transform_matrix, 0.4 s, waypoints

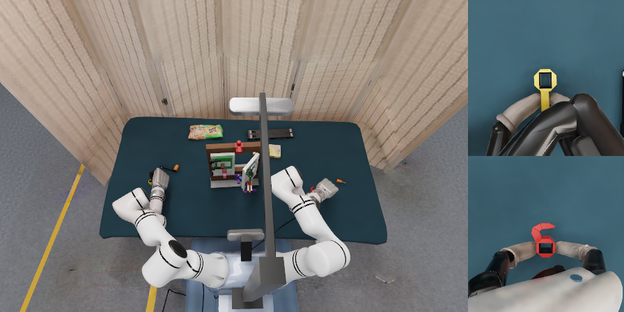R 369 -372 64, 11 12 -99, 66 -75 -1, 21, tips 14 95 117, 4 118 149, -8 78 94, -25 82 77, -43 76 77. L 438 432 46, 11 35 -93, 95 -32 -1, 7, tips 16 97 110, 43 106 137, 34 75 79, 51 74 70, 61 80 51. Camera -129 49 1255, 51 -2 -86, -2 -100 0
right matrix: 0.739 0.664 0.115 0.369 0.654 -0.748 0.116 -0.372 0.162 -0.010 -0.987 0.064; gripper: 0.021; thumb: 0.014 0.095 0.117; index: 0.004 0.118 0.149; middle: -0.008 0.078 0.094; ring: -0.025 0.082 0.077; little: -0.043 0.076 0.077
left matrix: 0.302 0.947 0.112 0.438 0.879 -0.322 0.352 0.432 0.369 -0.008 -0.929 0.046; gripper: 0.007; thumb: 0.016 0.097 0.110; index: 0.043 0.106 0.137; middle: 0.034 0.075 0.079; ring: 0.051 0.074 0.070; little: 0.061 0.080 0.051

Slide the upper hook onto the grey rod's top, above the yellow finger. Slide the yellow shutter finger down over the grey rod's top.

right matrix: 0.462 0.887 0.009 0.416 0.876 -0.458 0.149 -0.309 0.137 -0.061 -0.989 0.191; gripper: 0.000
left matrix: 0.643 0.740 0.197 0.425 0.704 -0.672 0.228 0.309 0.301 -0.008 -0.954 0.127; gripper: 0.000
